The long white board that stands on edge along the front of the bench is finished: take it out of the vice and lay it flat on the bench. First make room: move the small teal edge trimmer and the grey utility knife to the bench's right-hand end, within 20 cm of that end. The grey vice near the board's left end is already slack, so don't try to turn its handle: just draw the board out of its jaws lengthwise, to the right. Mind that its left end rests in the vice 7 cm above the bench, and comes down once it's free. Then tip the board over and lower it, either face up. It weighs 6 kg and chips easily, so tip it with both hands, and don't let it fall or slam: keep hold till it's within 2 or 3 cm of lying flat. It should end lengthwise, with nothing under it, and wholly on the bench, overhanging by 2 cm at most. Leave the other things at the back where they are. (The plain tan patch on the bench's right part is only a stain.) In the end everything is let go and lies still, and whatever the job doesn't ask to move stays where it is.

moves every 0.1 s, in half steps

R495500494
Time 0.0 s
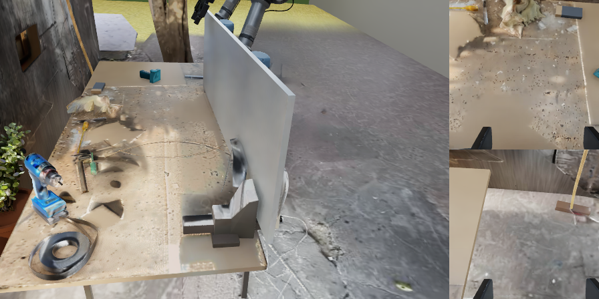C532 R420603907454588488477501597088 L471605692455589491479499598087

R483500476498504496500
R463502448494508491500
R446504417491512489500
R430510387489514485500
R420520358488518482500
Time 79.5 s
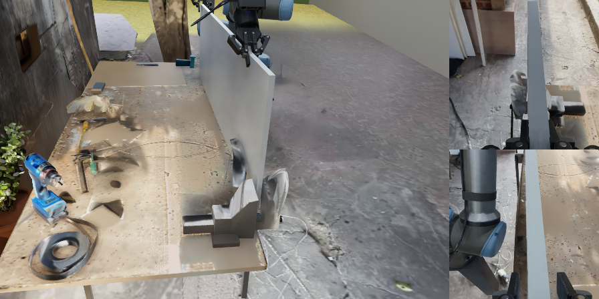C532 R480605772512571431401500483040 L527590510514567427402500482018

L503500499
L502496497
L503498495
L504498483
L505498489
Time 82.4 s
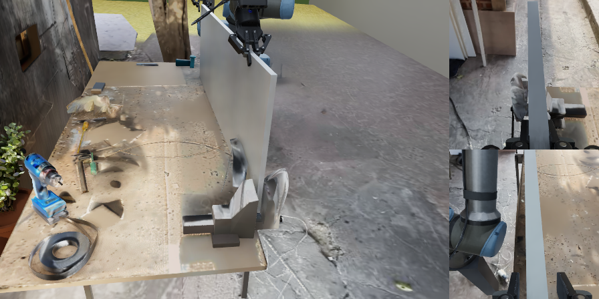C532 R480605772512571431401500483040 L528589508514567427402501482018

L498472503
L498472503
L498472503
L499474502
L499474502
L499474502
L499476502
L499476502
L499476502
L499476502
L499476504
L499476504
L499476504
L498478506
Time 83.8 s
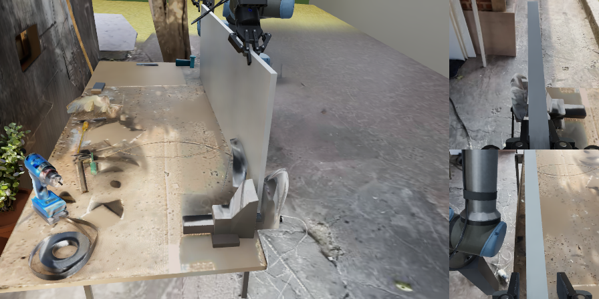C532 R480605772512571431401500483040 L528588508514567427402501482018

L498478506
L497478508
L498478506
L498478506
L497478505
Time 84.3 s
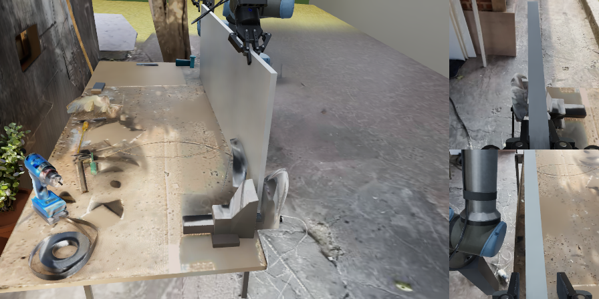C532 R480605772512571431401500483040 L528588508514567427402501482018

L498478503
L498478503
L498478503
L498480503
L498480503
L498478503
L498478503
L497480505
R502500501 L497480505
L497480505
R502502501 L497478505
L495478507
R501502503 L495478507
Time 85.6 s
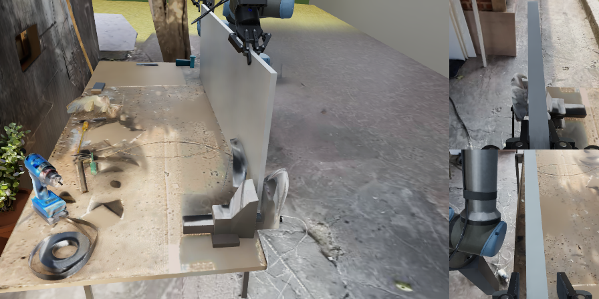C532 R480606772512571431401500483040 L528588509514567427402501482018

L494480508
L494480508494502501490
R501500503498498499500 L494480508494502501490
R501500503 L495478507
R499500504 L498478506
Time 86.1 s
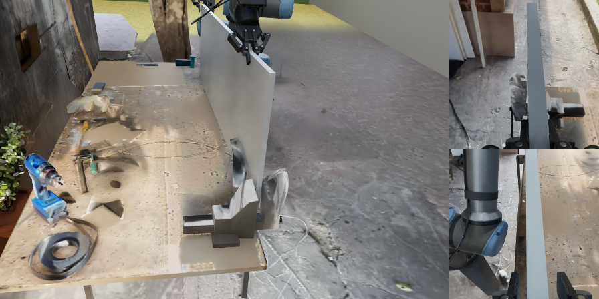C532 R480606772513571431402500482040 L527589510513567427402500483018

L497478508
R498500503 L495478507
R498502503 L495478507
R498502503 L495478507
R498502503 L494478508
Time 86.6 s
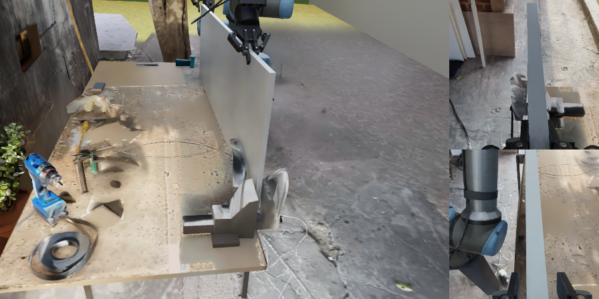C532 R480606773513571431402500482040 L527588510513567427402500483018

R498500503 L494478508
R499500504 L494480508
L495480507
R499500504 L495478507
L495478507
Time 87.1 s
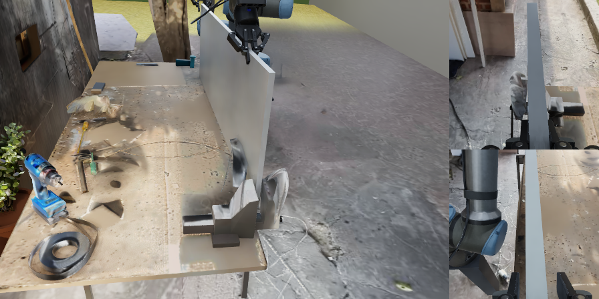C532 R480606774513571430402500482040 L527588511513567427402500483018

L494478508
R501502503 L495480507
R499502504 L495478507
R499500504 L497478508
L496478509
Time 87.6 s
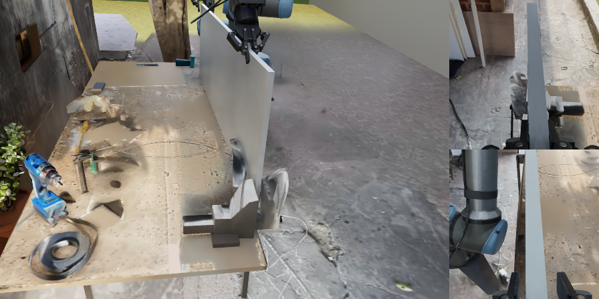C532 R479606774513571431402500482040 L527588512513567427402500483018

R499500502 L497480508
R499500502 L495480507
R499500504 L495480507
L494478508
L494478508
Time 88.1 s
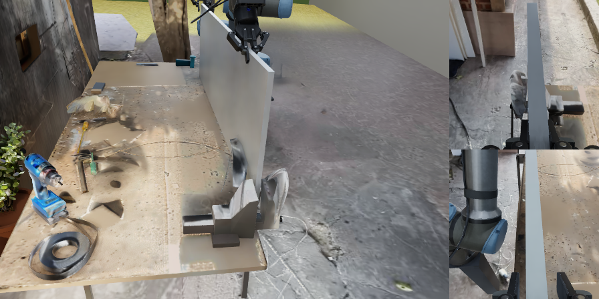C532 R479606775513571431402500482040 L527588513513567427402500483018

R499500502 L495478507
R498500503 L497480508
L497480508
R501500503 L497480508
R501500503 L495478507
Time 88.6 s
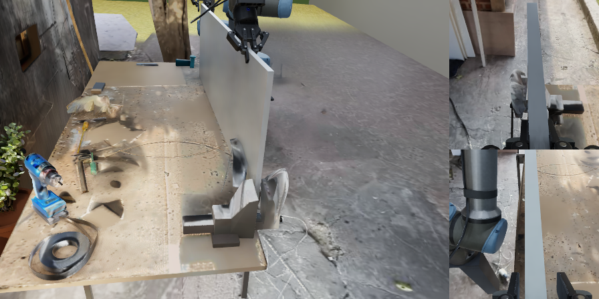C532 R479606775513571431402500482040 L527588513513567427402500483018

L495478507
R501500503 L495478507
L495480507
L497480505
L497480505
L497478505
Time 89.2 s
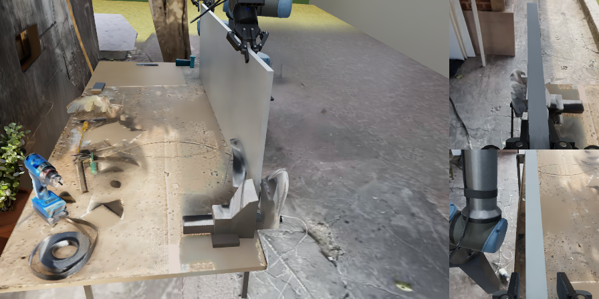C532 R479606776513571431402500482040 L527588514513567427402500483018

L497478505
L498478503
L496480502
L496480502
L496480502
L498480503
L497480505
R499500502 L497480505
L497480505
L495478507
R499500502 L495478507
R498500503 L495478507
R499500504 L495480507
L494480508
R501500503 L494480508
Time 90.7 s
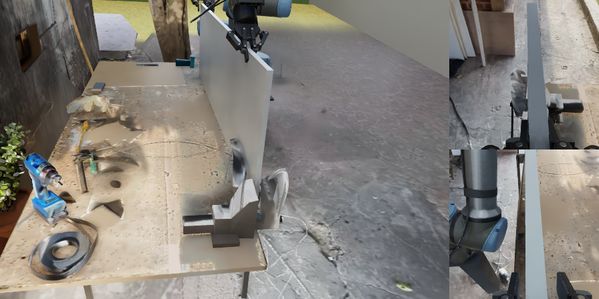C532 R479606776513571431402500482040 L526588515513567427402500483018

L495478507
R501500503 L497480508
R501500503 L497480508
R499500504 L497480508
L495478507
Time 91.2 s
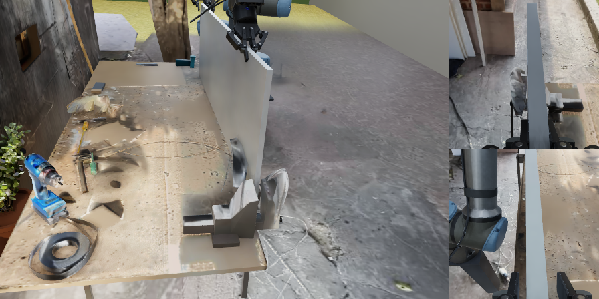C532 R479606777513571431402500482040 L526588516513567427402500483018

L495480507
R499500502 L495480507
R499500504 L495480507
R499500504 L495480507
L495482507
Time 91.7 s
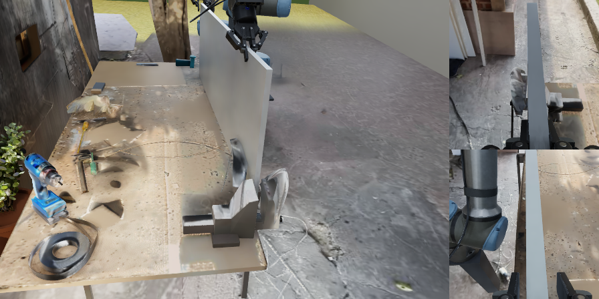C532 R479606778513571431402500482040 L526589516513567427402500483018

L495482507
L495482507
R499500502 L495482507
L495484507
L495484507
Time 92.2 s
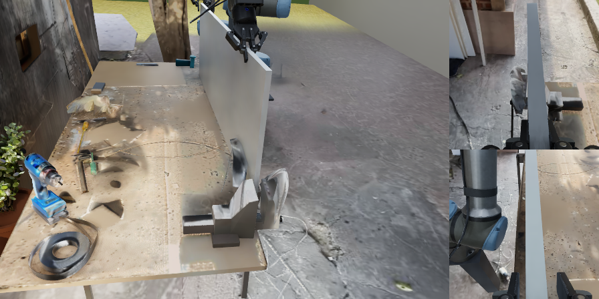C532 R479606778513571431402500482040 L526589517513567427402500483018

R499500502 L494484505
L495482504
L495482504
R501500503 L497484505
R501500503502500501500 L495484507
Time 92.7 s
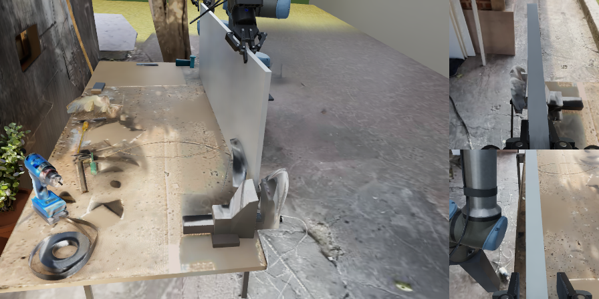C532 R479606778513571431402500482040 L526590517513567427402500483018

L495484507
L494482505
L495484504
L494484505497500501490
R500498500 L495484507
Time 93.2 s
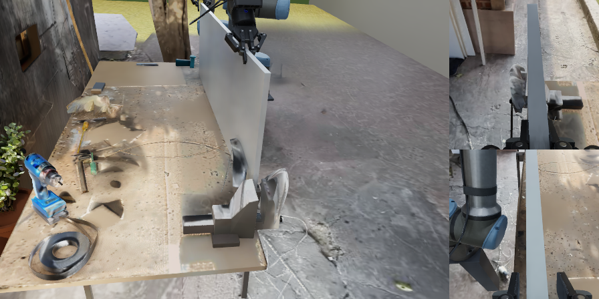C532 R479606778513571431402500482040 L525591518513567427402500483018

R499500502 L495484507
L497484505
L495482504
L495482504
R501500503 L495482504
L497482505
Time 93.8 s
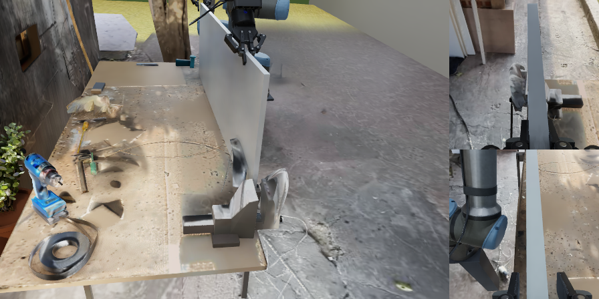C532 R479605779512571431402500482040 L525592518513567427402500482018

L497480505
L497478505
L498480503
L498480503
L498480503
L496478502
L496478502
L497480505
L498480503
R500500500501502498500 L497482505
R499500502 L496482502
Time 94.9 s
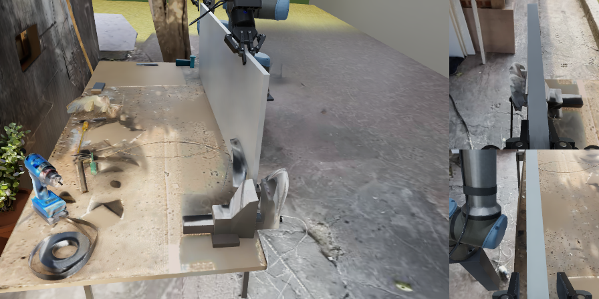C532 R479606779512572431402501483040 L525592518513567427402500482018

L497482505
L495482504497500501490
L495484504
L495484504
R499498502 L497488505
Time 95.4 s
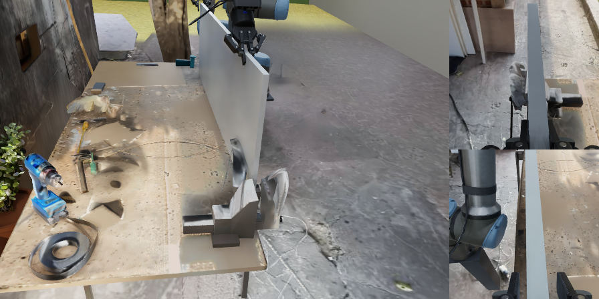C532 R479606779512572431401501483040 L525592518513567427402500482018

L497488505
L495486507
R499500502502500501500 L495482504
L495482504
R499502502 L495484504497502501490
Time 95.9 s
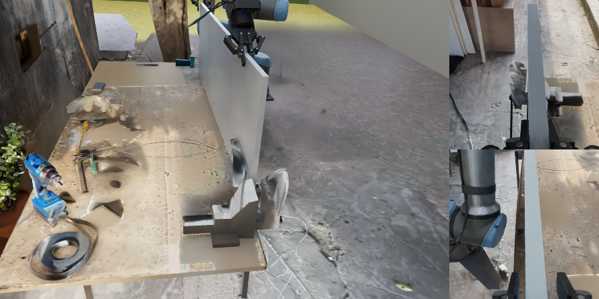C532 R478606779512572432401500483040 L525593519513567427402500482018

R502502501 L497486505
L495486507
R501502503 L497486505
L497482505
L497484505
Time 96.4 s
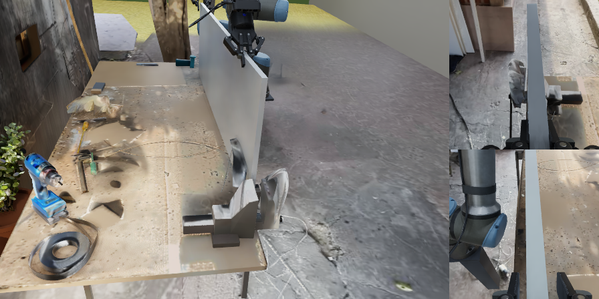C532 R478606780512572432401500483040 L524594519513568428401500483018

R499502502 L497484505
L495484504
R499500502 L495482504
R499500502 L494484505
L495484507
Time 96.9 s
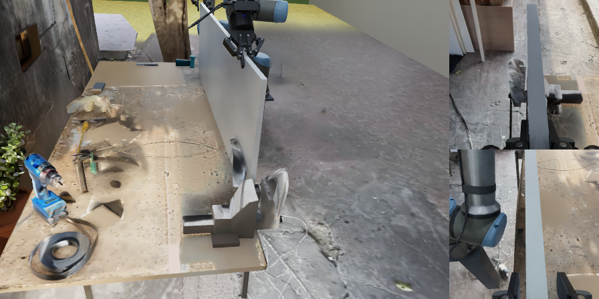C532 R478606780512572432401500483040 L524595520513568428401501483018

R501500503 L495484507497500501490
L497482505
R501500503502500501500 L495484504
L495482504
L495484504
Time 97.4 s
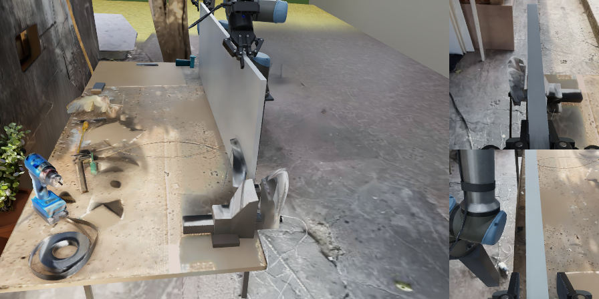C532 R478606780512573433401500483040 L524596520513568428401501483018

R500496500 L497484505
L495484507
L495482507
R499500502 L494484505
L495484504497500501490
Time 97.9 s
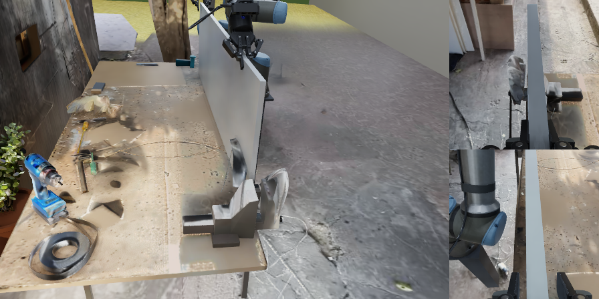C532 R478606780512573432401500483040 L524597521513568428401501483018

L495484504
R499502502 L497484505
R501502503 L495484504
R501500503 L495486504
R501502503 L495484504
